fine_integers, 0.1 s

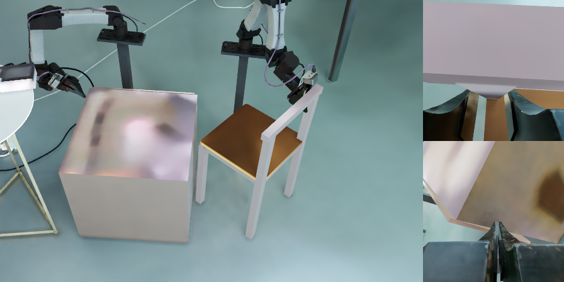R 232 -425 423, 55 79 -26, 51 -56 -65, 0. L 332 565 593, 45 78 -43, 86 -50 0, 32. Camera 1708 303 1802, -68 -6 -73, -12 99 4
23163,-42515,42294,-19417,-2271,-9904,0,33228,56476,59312,-19825,-11420,-12485,3188

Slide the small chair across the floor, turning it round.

23153,-42495,42308,-19410,-2264,-9901,0,32395,58547,62456,-18848,-11640,-13028,0
